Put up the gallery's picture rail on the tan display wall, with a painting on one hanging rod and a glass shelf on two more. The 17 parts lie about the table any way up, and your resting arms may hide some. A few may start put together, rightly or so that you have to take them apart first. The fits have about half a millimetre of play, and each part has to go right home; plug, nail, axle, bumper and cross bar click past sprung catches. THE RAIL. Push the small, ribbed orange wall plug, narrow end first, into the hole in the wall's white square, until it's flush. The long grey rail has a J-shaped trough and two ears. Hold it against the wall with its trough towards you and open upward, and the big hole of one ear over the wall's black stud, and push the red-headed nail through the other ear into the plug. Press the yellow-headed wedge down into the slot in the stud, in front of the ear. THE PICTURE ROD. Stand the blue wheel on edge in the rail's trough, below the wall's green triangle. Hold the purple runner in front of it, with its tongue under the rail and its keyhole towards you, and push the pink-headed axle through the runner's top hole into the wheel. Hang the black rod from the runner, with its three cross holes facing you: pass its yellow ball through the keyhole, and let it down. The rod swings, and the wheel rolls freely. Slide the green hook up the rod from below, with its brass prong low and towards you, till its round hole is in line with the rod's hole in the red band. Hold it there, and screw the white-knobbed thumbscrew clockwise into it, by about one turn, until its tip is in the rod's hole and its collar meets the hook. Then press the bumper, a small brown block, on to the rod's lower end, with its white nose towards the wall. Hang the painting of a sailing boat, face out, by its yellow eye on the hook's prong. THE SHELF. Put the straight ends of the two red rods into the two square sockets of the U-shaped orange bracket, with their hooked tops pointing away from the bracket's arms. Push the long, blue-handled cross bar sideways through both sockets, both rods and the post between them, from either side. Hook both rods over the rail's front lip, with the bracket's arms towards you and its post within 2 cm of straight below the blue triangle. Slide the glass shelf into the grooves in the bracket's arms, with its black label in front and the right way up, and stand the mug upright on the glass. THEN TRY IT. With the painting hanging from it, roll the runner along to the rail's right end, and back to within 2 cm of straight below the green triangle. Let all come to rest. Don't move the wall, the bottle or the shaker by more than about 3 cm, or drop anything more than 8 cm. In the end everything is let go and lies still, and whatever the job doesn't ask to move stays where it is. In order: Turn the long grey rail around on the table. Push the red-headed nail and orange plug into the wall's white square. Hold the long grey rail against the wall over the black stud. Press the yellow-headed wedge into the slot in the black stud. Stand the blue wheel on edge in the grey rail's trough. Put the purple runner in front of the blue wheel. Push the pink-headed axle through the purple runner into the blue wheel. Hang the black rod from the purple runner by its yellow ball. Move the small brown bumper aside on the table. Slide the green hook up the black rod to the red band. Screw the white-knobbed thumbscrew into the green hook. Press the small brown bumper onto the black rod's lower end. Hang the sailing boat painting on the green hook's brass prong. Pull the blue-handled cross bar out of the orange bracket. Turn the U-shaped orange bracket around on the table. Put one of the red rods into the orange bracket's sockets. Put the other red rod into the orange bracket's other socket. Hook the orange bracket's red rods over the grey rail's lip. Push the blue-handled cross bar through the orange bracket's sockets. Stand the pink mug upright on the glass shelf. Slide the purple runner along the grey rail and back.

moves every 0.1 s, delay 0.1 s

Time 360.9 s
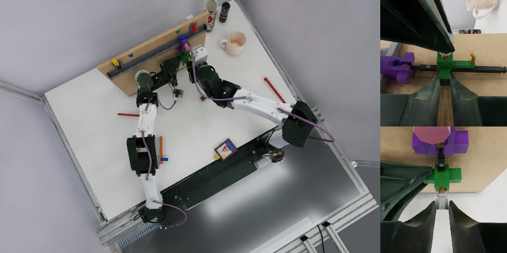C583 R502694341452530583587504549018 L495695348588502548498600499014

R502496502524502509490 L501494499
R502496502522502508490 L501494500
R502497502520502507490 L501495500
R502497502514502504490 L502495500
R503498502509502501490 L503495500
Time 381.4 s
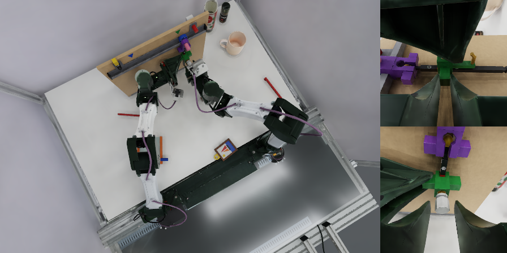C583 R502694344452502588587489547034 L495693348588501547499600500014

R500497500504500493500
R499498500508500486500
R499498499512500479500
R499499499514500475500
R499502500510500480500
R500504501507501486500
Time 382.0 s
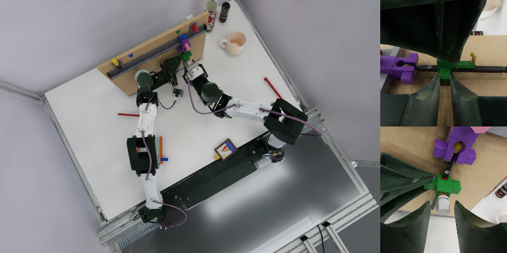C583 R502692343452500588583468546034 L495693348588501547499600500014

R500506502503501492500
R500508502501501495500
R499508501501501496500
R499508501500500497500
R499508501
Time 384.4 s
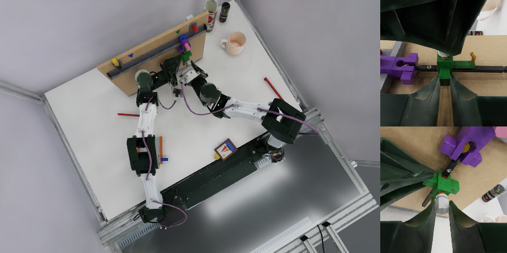C583 R502694344452502588578456543017 L495693348588501547499600500014

R499498498501499498483
R500498500497499506490
R500498501493499513490
R500497501489499520490
R501497501485499527490
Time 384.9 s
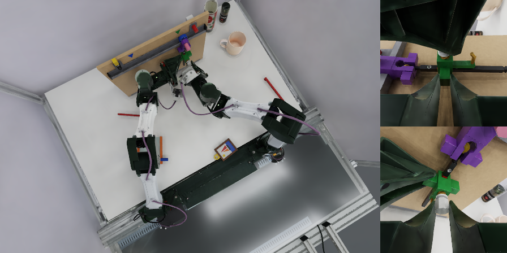C583 R502694344452502588579456544017 L495693348588501547499600499014

R500495500483499532490
R500494500482499536490 L501497500
R501494500482499537490 L501497500
R502493500482500538490 L500497500
R502493500481500539490 L500497500
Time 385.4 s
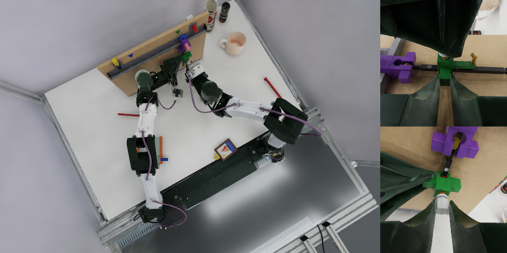C583 R502695343452504587586486548019 L495694348588501547499600498014

R503493501481500539490 L500497500
R503493501482500539490 L501497499
R504493501482500538490 L500497499
R504493502483501537490 L500497499
R505493502483501536490 L500497499
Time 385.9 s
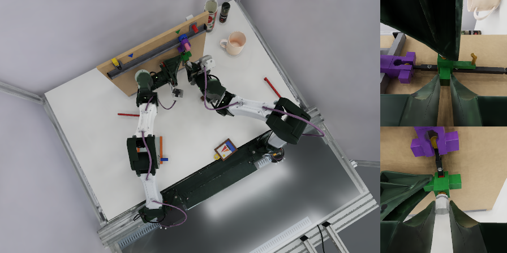C583 R501695343451504587586521547018 L495694348588501547499600499014

R505494502483501535490 L501498499
R506494503483501535490 L501498499
R506494503483501535490
R507495503482502537490
R507495503482502537490
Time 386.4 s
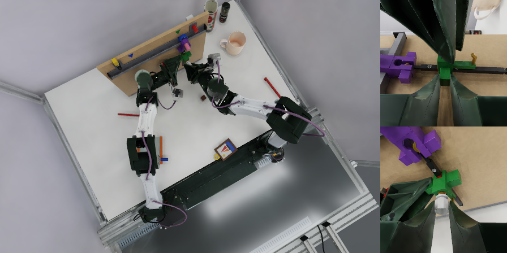C583 R501695343450503587575552541019 L495694348588501548499600499014

R508495503481502537490
R508497504481502536490
R508498504481502536490
R508499505482503535490
R508500505482503535490 L500502500
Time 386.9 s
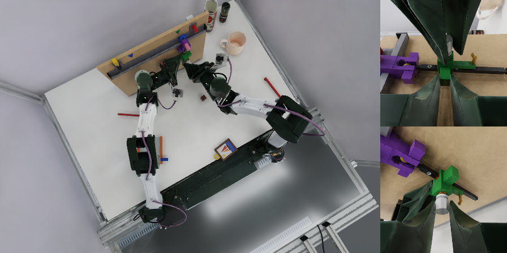C583 R500694343449502586549583527018 L495693348588500547499600501014

R508502505482503534490 L500503500
R508502505482503534490 L500503500
R508503506482503533490 L500503500
R509503506482503534490 L500502500
R509502506482503535490
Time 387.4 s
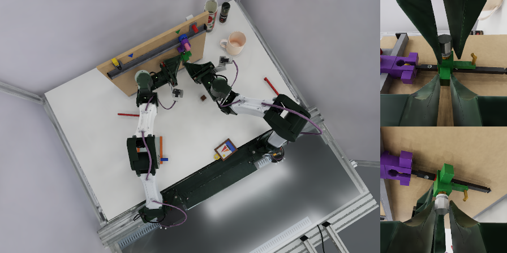C583 R500694343450502586525596513018 L495693348588501547499600500014

R509502506481503535490
R509502505481503535490
R509502505481502535490
R509503505481502535490
R509504505481502535490
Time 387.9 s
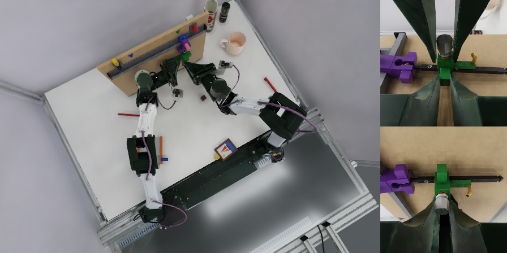C583 R500694343450501587494600495019 L495694348588501548499600499014

R509504505485503527516
R509504504490503519516
R508505504494502511516
R509506504496503506500
R509509505496503504500
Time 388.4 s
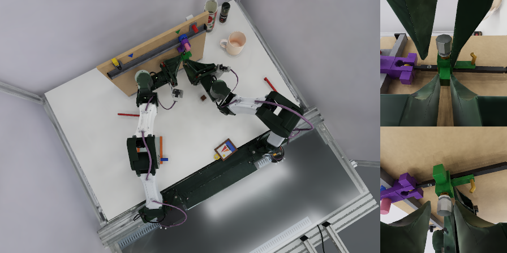C583 R500692343450499586469594483034 L495694348588501547499600499014

R508510504497502502500
R508510503497502501500
R507508504502502493500
R506503504507502485500
R504499503512502479500
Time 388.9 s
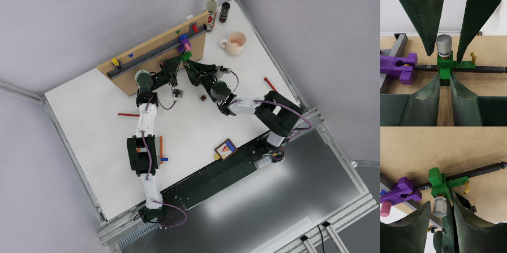C583 R501694344451501587470594482034 L495694348588501547499600500014

R502498502515501474500
R502496501516501471500
R502494501517501470500
R501494500517500469500
R499494499517500468500
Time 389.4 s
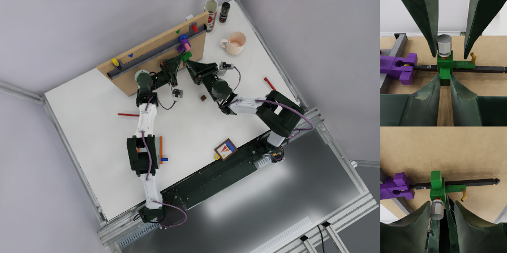C583 R502695344452500588493600496034 L495694348588501547499600499014

R499494499517500467500
R498494499517500467500
R498494500517499467500
R498494500516499467500
R497494500516500467500
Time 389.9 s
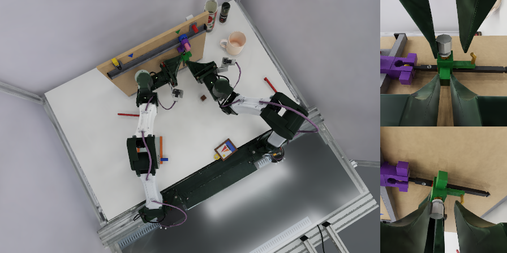C583 R503695344452499588524596514034 L495694348588501547499600499014

R497494499516500467500
R497494499516499467500
R497495498516499466500
R497495497516499466500
R497496497516500466500
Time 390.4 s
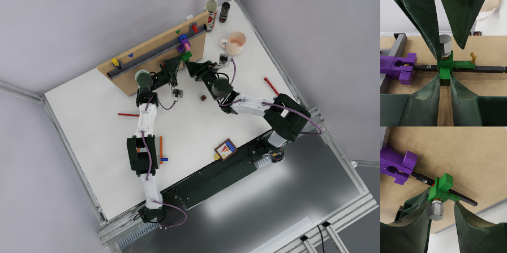C583 R503694345452499588555578531034 L495694348588501547499600499014

R497496497516500466500
R498495497517500466500
R499494498517500467500
R499493498517500467500
R499492499517500468500
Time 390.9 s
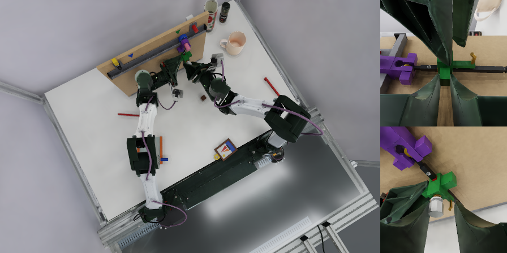C583 R502695344451500587574552542034 L495694348588501547499600499014

R499491499517501468500
R499490499517501469500
R498489499517500469500
R497489499517500469500
R496489499517500469500
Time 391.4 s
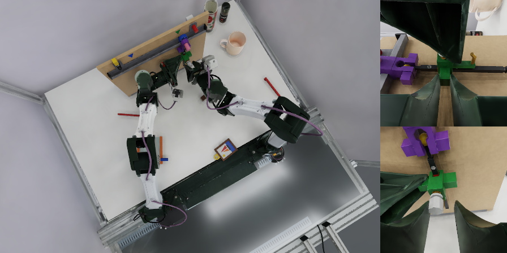C583 R503696344451502587587514548034 L495693348588501547499600500014

R496490498517500469500
R496492498517500469500
R496494499517500469500
R496496500516500469500
R496495500512499476500
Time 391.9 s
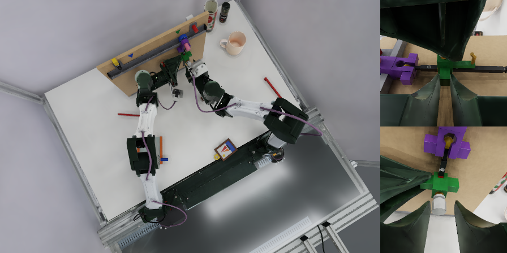C583 R503695344452501587585477547034 L495693348588501547499600500014

R495493499509499484500
R495492499505499490500
R494492499504499494500
R494492498503499496500
R494493498502499497500
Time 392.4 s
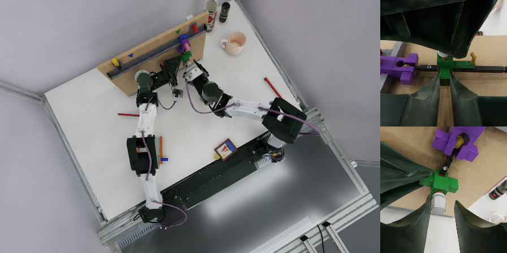C583 R503695344452502587581464546034 L495693348588501547499600500014

R494494498
R496497499
hold
hold
hold
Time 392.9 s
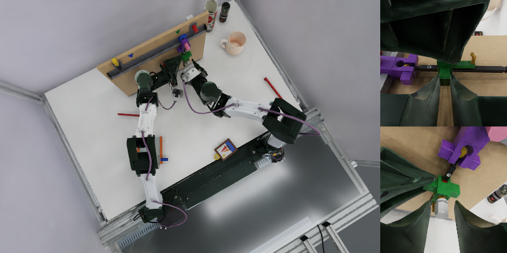C583 R501693344451502587580462546034 L495693348588501547499600500014

hold
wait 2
R501500497501501497500
R502501495503502494500
R502501495503501494500
R501501497502501496500
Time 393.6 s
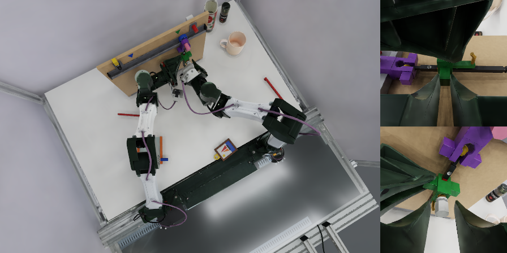C583 R501693343452502587579458545034 L495693348588501547499600499014

R502501499
R503501500
R502501500
hold
hold
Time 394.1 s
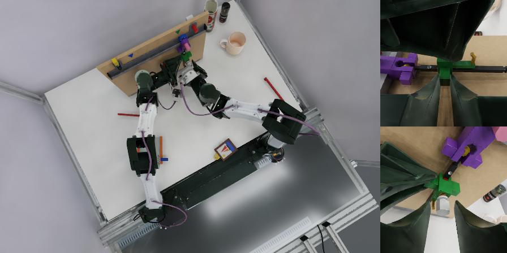C583 R502693343452502588579457544034 L495693348588501547499600499014

hold
hold
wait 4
R501501499500500500466
R501501499500500500466
R501501499500500500478
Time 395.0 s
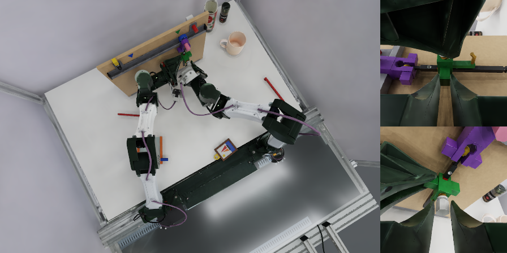C583 R502693343452502588579456544017 L495693348588501547499600499014

R500501499500499500483
R500501499500499500483
R500501499500500500483
R501501501496500507490
R501501502492500514490
R501501502488500521490
R501500502485500527490
R501499501483500531490 L500497501
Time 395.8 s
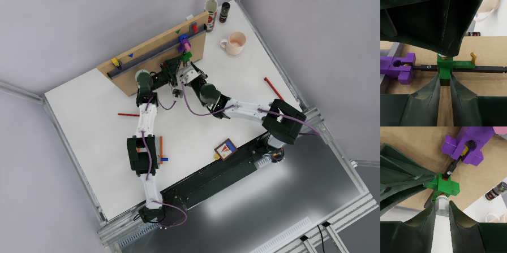C583 R502694343453502588582465545018 L496694347589502546499600498014

R501499502482500533490 L499497501
R501499502482500534490 L499497501
R500499502481500534490 L499498501
R500498502481500534490 L500497501
R501498502481500534490 L500498501
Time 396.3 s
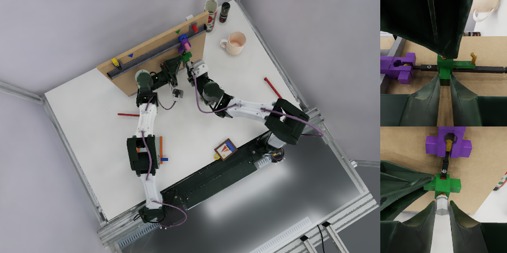C583 R502694343452502588588495548019 L496694347589502546499600498014

R501498502482500534490 L500498500
R502498503482500533490 L500498500
R502498503483500532490 L500498500
R502498503483500531490
R502499503483500530490
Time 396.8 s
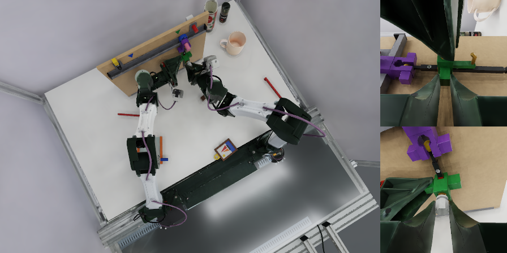C583 R502694343452501588582536545018 L495694348588501547499600499014

R503500503482500530490
R503500503482501532490
R503500504481501532490
R503500504481501532490
R503500504481501532490
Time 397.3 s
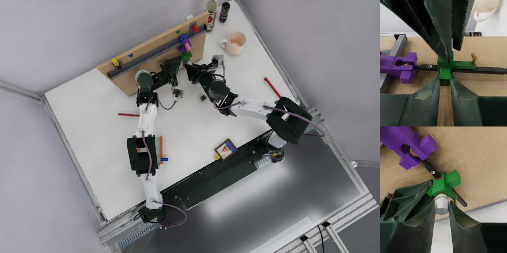C583 R502694343452501588569562537019 L496694348588501547499600499014

R503500504482501532490
R503501505482501532490
R503501505482501532490
R503503505482500531490
R502505505483500530490 L499503501
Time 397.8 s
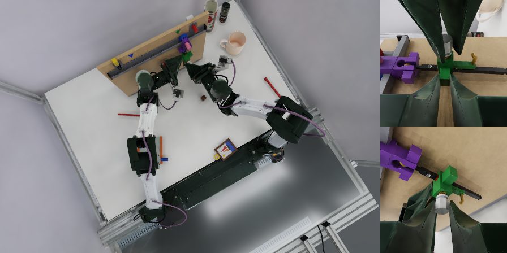C583 R502693342452501588541589522018 L496693347589500546499600501014

R502505506483500530490 L498504501
R502506506483501529490 L498503501
R502506506482501530490 L498503501
R502506506482501531490 L499502500
R503505506482501532490 L499501501
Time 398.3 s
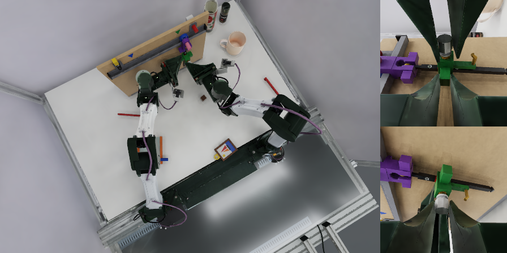C583 R502694342452500588517598509018 L496693347589501546499600500014

R502505505481501532490 L499501501
R502505505481500532490 L499500501
R502506505481500531490 L499500500
R502506504482500531490
R502507504486500523516
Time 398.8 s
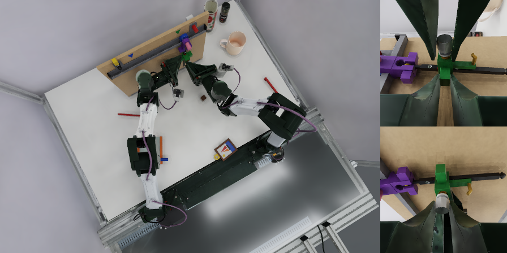C583 R501693342452500588480597489019 L496693348588501547499600500014

R502507504490500515516
R502508504493501508516
R502504504496501505500 L499503500
R501503504498501503500 L499504500
R502503505 L499504500
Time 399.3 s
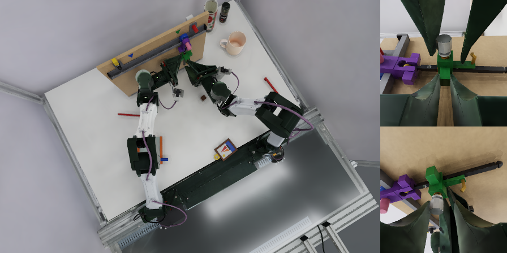C583 R502694343452501588469593482034 L496692348588500547499600501014

R501503504 L499504500
R501502504503501493500 L499504500
R502502504507501485500 L500504500
R502501504511501477500 L500503499
R501500504514500472500 L500503500
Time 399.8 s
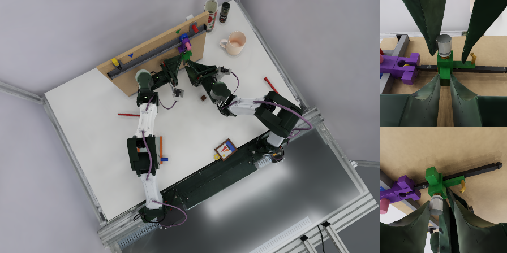C583 R502695343453500588473595485034 L496693348588501547499600500014

R501499503515500469500 L500502499
R500498502516500468500
R499498500516499467500
R497498499516499467500
R497498499516499466500
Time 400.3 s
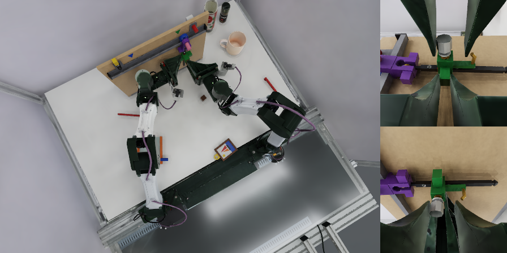C583 R503695344454499589501600502035 L496693348588501547499600500014

R497498499515499466500
R497498500515499466500
R497498500515499465500
R497498499516499466500
R497498498516499466500
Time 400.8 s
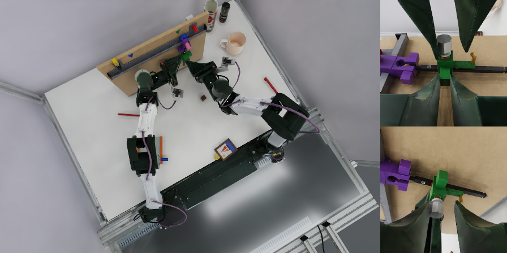C583 R503694345454499589533593518035 L496693348588501547499600500014

R497498497516499466500
R497498497516499466500
R497497497516499466500
R498496497516499466500
R499496497516500466500
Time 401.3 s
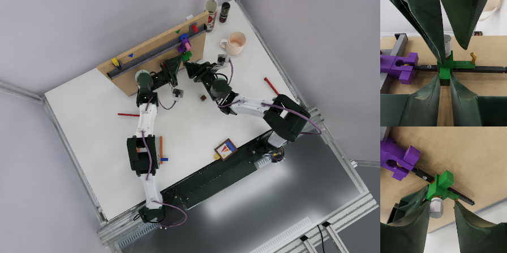C583 R502695344452500588558575532035 L496693348588501547499600500014

R500495498516500466500
R500494498516500467500
R500492499516501468500
R501490499517501469500
R500487500517501469500
